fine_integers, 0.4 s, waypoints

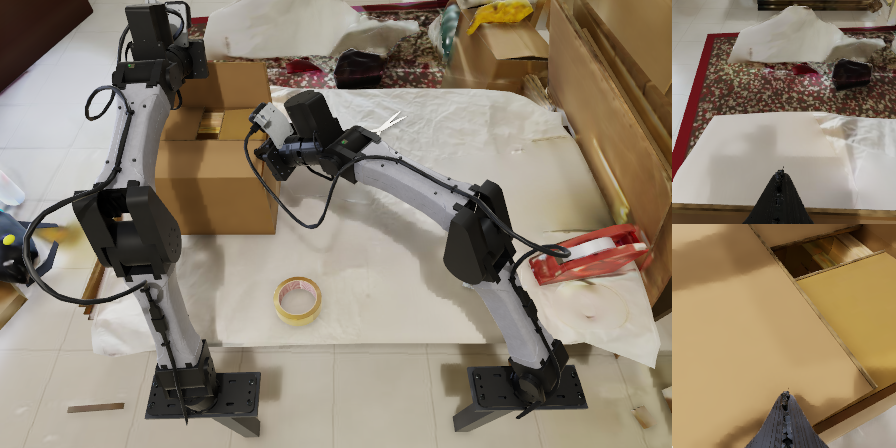R 418 201 223, 40 77 -49, 88 -47 -2, 0. L 591 335 339, 91 0 -42, 0 -100 0, 0. Camera -162 49 844, 55 0 -84, -2 -100 -1
41800,20127,22261,-20056,-11918,-11555,0,59082,33467,33937,26487,29,16872,0

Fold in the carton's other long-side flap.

38072,8093,26010,-21770,-10277,-12232,0,63245,33375,31219,27201,-34,15666,0
